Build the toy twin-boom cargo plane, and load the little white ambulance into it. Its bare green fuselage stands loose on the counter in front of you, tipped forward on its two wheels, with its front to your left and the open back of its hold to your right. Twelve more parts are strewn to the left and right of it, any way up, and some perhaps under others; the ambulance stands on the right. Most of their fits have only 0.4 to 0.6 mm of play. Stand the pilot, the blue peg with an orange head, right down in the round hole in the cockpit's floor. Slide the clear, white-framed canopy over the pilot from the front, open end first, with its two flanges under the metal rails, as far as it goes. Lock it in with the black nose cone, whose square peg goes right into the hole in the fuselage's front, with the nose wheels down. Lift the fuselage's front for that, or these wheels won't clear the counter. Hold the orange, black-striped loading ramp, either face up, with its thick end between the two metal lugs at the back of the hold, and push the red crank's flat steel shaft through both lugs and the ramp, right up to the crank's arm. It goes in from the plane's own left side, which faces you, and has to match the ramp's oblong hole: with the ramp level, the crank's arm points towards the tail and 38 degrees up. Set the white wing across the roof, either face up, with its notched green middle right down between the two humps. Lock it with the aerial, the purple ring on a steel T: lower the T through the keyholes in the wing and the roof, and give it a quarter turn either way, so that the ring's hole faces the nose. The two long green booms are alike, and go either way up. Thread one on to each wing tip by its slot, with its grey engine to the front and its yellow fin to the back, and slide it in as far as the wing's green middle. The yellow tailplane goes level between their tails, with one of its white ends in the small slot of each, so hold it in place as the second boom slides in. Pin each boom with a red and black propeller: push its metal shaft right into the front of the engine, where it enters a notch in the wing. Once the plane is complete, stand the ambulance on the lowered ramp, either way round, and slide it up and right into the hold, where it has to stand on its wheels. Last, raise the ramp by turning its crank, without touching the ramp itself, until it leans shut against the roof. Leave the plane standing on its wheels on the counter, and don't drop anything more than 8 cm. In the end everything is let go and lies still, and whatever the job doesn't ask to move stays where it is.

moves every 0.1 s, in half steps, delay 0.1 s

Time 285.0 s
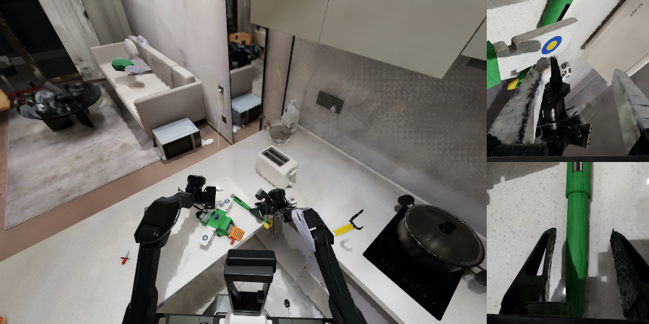C546 R510735398433559546565517574043 L473713399560566546507439579056

R473542510
R482534505
R488526503
R494516500
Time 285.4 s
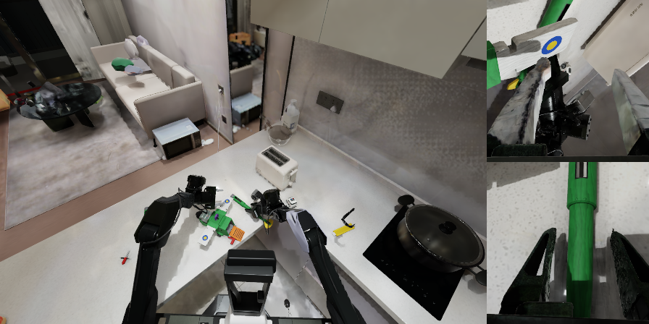C546 R505740400433559545565517574043 L473713399560566546507439579056

R498510500
R500508500
R500506500
R500506498
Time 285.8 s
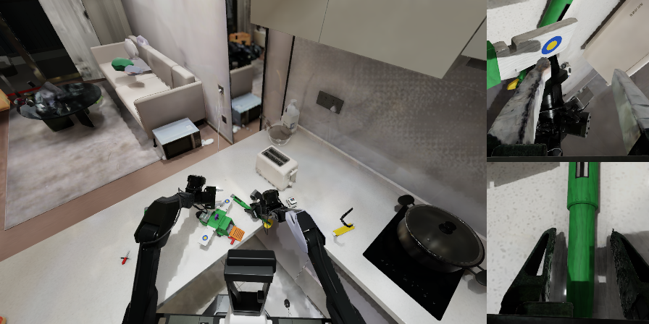C546 R504741400433559545565517574043 L473713399560566546507439579056

R502506498
R502504498
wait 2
R500502500500500502466
R500500500500500502466
R502502500500500500478
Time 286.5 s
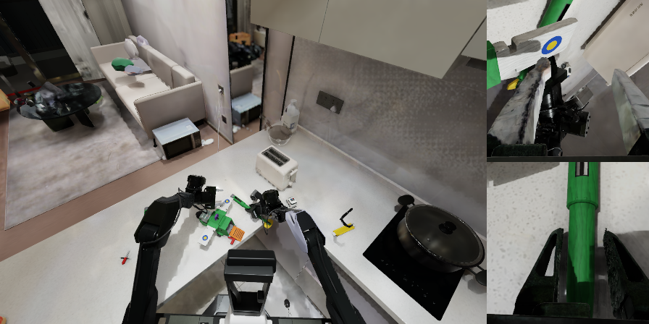C546 R504741400433559545565518574026 L473713399560566546507439579056

R502500500500500500490
R500500500502500500490
R500500500502500500490
hold
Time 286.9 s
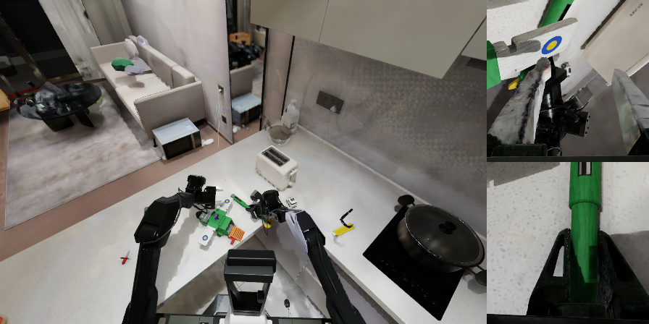C546 R504741400433559545565517574021 L473713399560566546507439579056

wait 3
R500492500
R500484500500498500490
R514472507512498493490
R529458518523498487490
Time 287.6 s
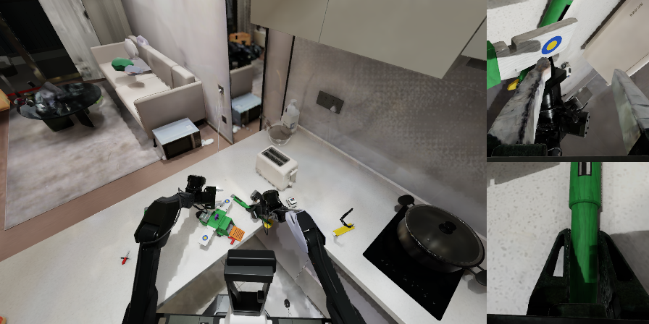C546 R505741400433560544564516575021 L473713399560566546507439579056

R538452530539498476490
R544448539550498469490
R534452534556496469490
R526458527556496467490
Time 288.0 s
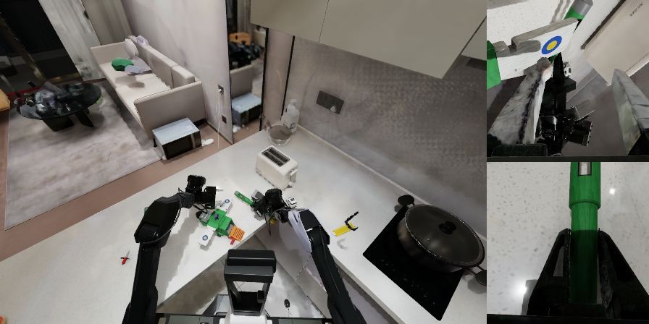C546 R512736404443558558562484577021 L473713399560566546507439579056

R515466519554496465490
R507470518554494465490
R491470511554492467490
R483472509554494467490
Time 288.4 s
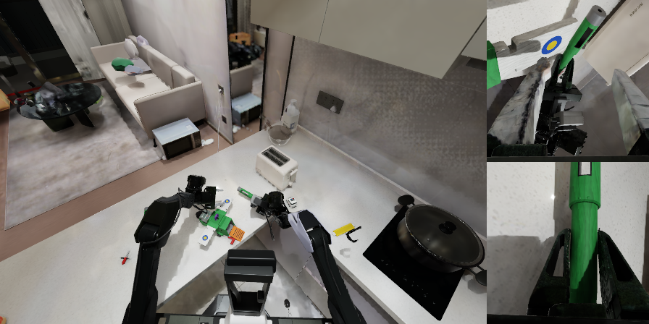C546 R516731409454546576549441565021 L473713399560566546507439579056

R472476504554494465490
R462482498554494465490
R449482493552494467490
R441484491550494467490
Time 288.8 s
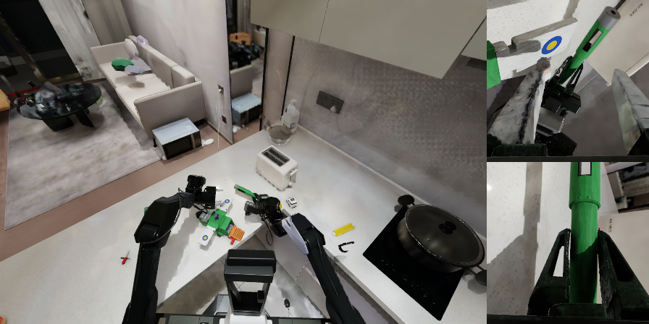C546 R512725411461526588526411537021 L473713399560566546507439579056

R441492483541494474490
R447498477531496482490
R465506476515496491490
R477508481506498498490
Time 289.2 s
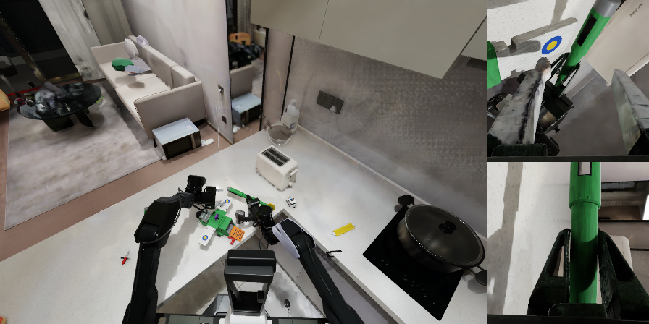C546 R503725408461511592508402515021 L473713399560566546507439579056

R489500491
R496494498
R500492502
R500490502
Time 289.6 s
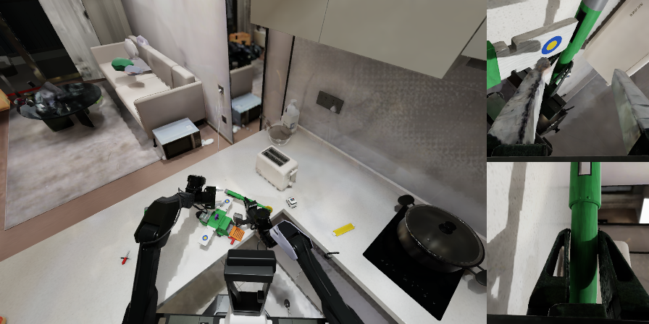C546 R501726406461510591507401514021 L473713399560566546507439579056

R500490502
R500490502
R500492502
R500494502
R500496500
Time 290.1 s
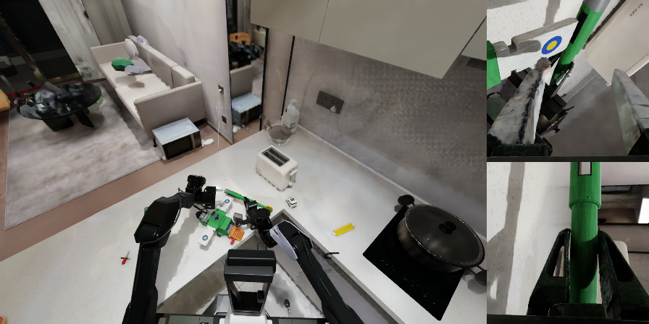C546 R501726406461510592507401514021 L473713399560566546507439579056

hold
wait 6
R500498502496494502490
R500496504492488504490
R498494496494492504490
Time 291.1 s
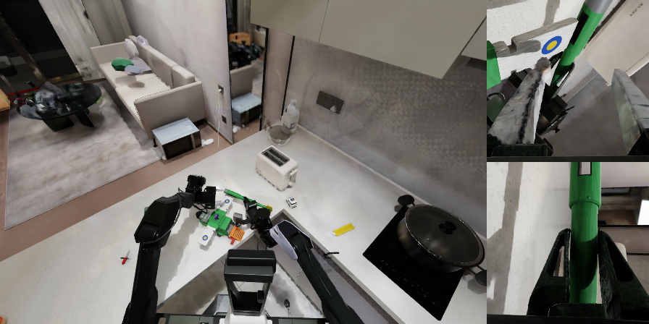C546 R500725406458510590508401515021 L473713399560566546507439579056

R498492492
R491496486
R489498487
R494498492
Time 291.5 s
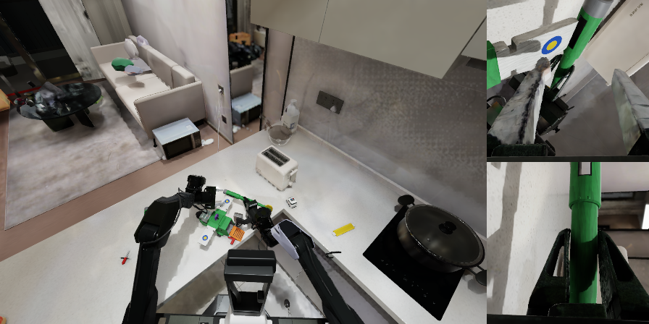C546 R500724405457511589509402516021 L473713399560566546507439579056

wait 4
R500504500
R498504500
R502506500
R504508502
R504508502
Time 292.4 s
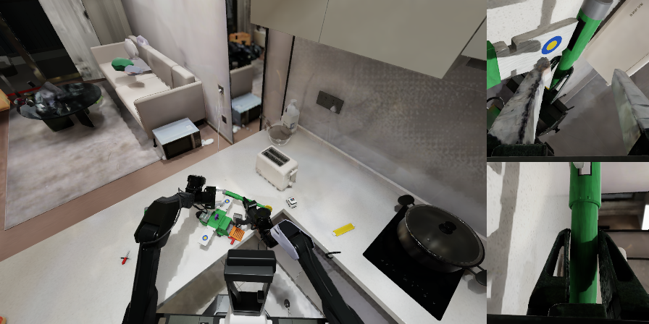C546 R499724404456511589509402516021 L473713399560566546507439579056

R502508500
R500508500
R500506500
R500504500
hold
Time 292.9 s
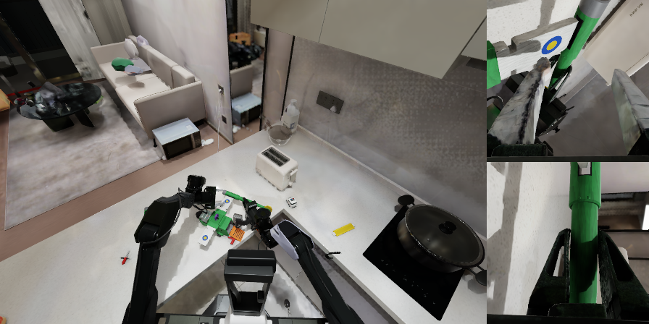C546 R499725404456511589509402516021 L473713399560566546507439579056

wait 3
R500498498
R498498496
R494496494
R493494490
R491494486
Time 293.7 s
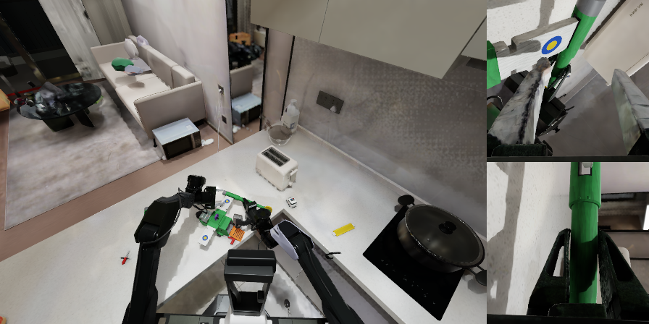C546 R499725403456512589509402517021 L473713399560566546507439579056

R491492486
R491492488
R489492491
R490494493
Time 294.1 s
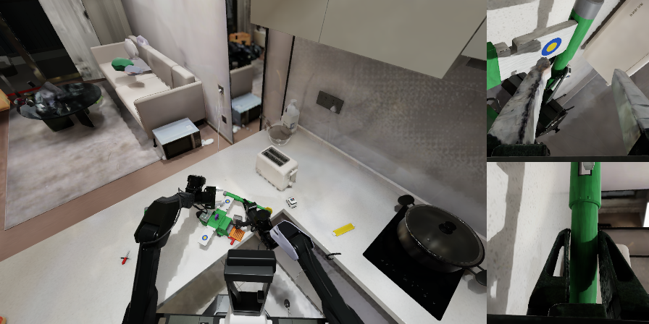C546 R500725402458512590509402517021 L473713399560566546507439579056

R488494493
R488494493
R490494493
R490494495
R490496495
R492498496
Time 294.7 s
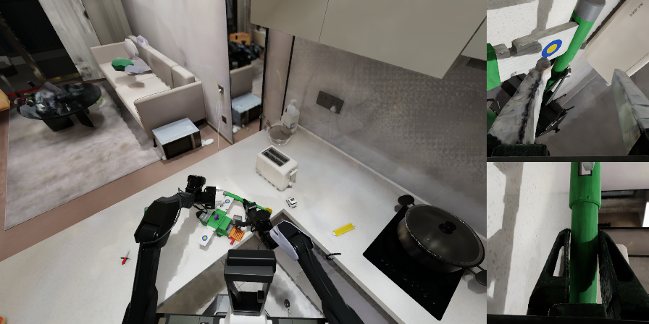C546 R500725402458511590509402516021 L473713399560566546507439579056

R494500496
R494502496
R496502498
R496502498
R498504498
R498504498
R498502498
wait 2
R502502506
R505502512
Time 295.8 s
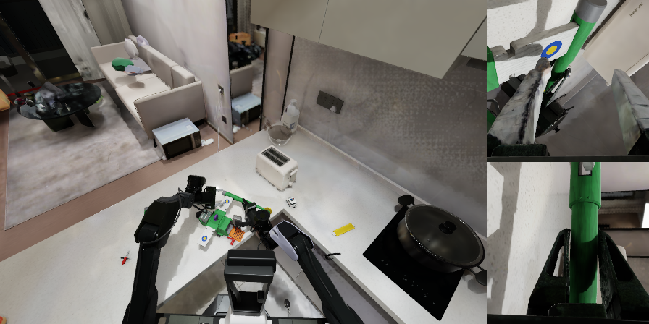C546 R499724402457511590509402516021 L473713399560566546507439579056

R511504515
R519508521
R524506525
R526504527
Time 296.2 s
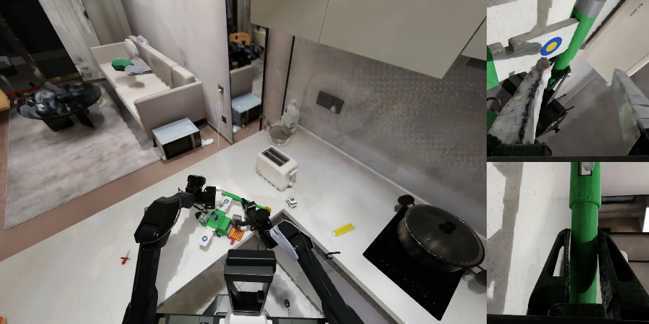C546 R498725403455511588509402517021 L473713399560566546507439579056

R525500523502506500490
R527500520502508500490
R529500518500510500490
R529498518500510500490
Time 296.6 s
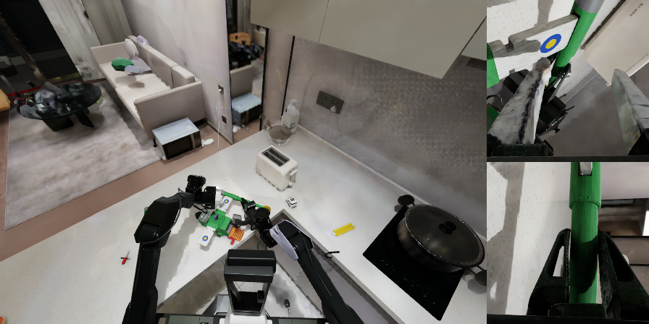C546 R497725404453511588509402517021 L473713399560566546507439579056

R529500518500510498490
R529500518502508498490
R525500515502506500490
R519498511
R510500507
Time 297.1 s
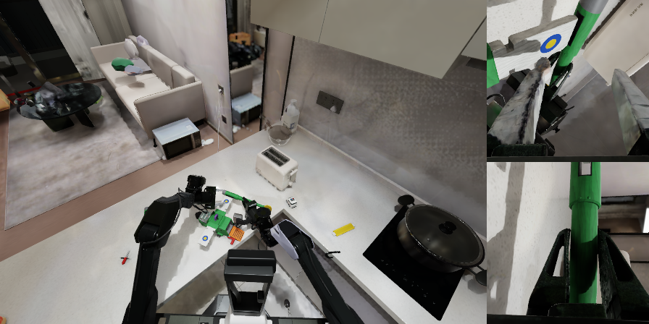C546 R499725405455511589509402517021 L473713399560566546507439579056

R504500502
hold
hold
hold
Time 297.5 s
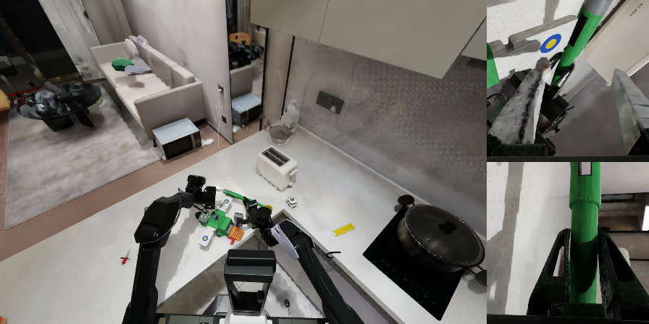C546 R500725405456510589509402516021 L473713399560566546507439579056

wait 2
R496500498500498498490
R490498495502494496490
R485498491502494498490
R483498489
R487496491
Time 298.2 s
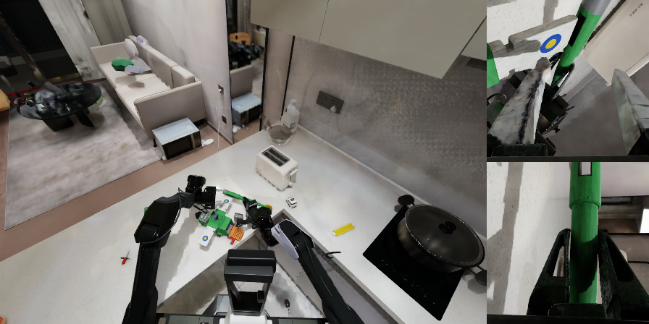C546 R500725405454510588508401515021 L473713399560566546507439579056

R490498493
R494496496
R496496498
R496496498
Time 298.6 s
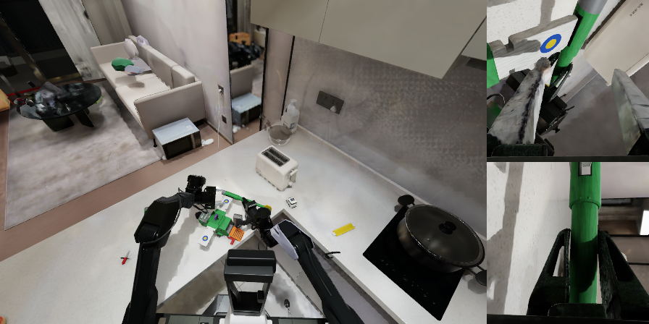C546 R498725404454510588508402516021 L473713399560566546507439579056

R496496498
R498496498
hold
hold
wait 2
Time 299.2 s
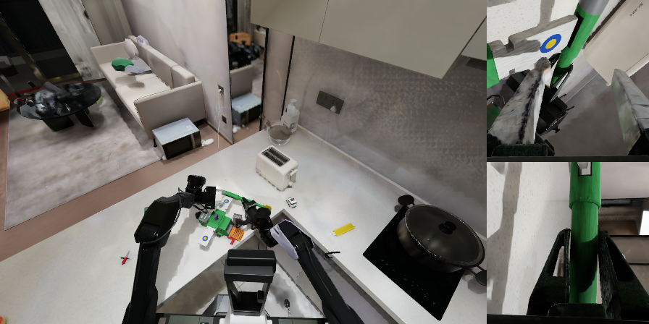C546 R498724404454510588508401515021 L473713399560566546507439579056

hold
R498502498498502500490
R498502496496504500490
R498500494
R498500494
R498500492
